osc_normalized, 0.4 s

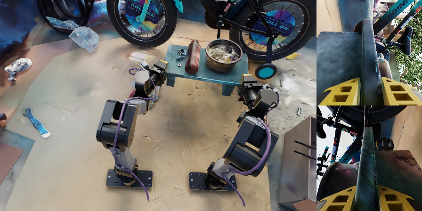R 396 -311 237, 99 10 -2, -2 2 -100, 18. L 458 35 241, 85 -53 4, -1 6 100, 20. Camera -157 36 890, 52 3 -85, 4 -100 -1

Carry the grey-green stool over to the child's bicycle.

[0.015, -0.190, -0.210, 0.010, -0.005, -0.007, 1.00, 0.029, -0.189, -0.208, 0.011, 0.003, -0.008, 1.00]
